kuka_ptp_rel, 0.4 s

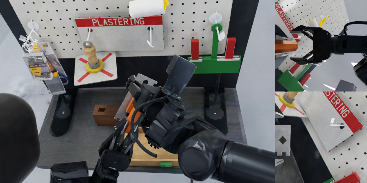R joints -40 -56 74 -125 -97 -22 -45, 495 -115 317, 87 28 -41, -1 -82 -58, 74. L joints -21 12 -65 -57 -44 -28 68, 409 -71 253, 62 -47 63, -1 -81 -59, 24. Camera 9 -202 883, 63 14 -76, 8 -99 -12

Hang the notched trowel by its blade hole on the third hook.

R: PTP_REL {A1 -0.58, A2 1.67, A3 -0.03, A4 2.52, A5 -0.49, A6 0.61, A7 0.83}
R: GRIP(74.1)
L: GRIP(10.5)
